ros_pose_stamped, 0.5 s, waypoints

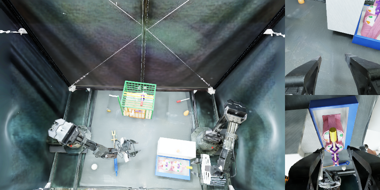R -184 -318 161, 3 39 -92, -99 15 3, 40. L -57 20 101, 24 -89 -40, -96 -28 5, 44. Camera -216 10 1234, 44 -1 -90, 1 -100 2
right_pose: {position: {x: -0.1839, y: -0.3180, z: 0.1613}, orientation: {x: -0.635, y: 0.746, z: 0.142, w: 0.143}}
right_gripper: {position: 0.0396}
left_pose: {position: {x: -0.0567, y: 0.0196, z: 0.1009}, orientation: {x: 0.677, y: -0.490, z: 0.426, w: 0.346}}
left_gripper: {position: 0.0441}

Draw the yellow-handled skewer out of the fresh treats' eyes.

right_pose: {position: {x: -0.1840, y: -0.3158, z: 0.1592}, orientation: {x: -0.645, y: 0.734, z: 0.143, w: 0.159}}
right_gripper: {position: 0.0402}
left_pose: {position: {x: -0.1534, y: -0.0780, z: 0.1062}, orientation: {x: 0.524, y: -0.589, z: 0.414, w: 0.456}}
left_gripper: {position: 0.0443}
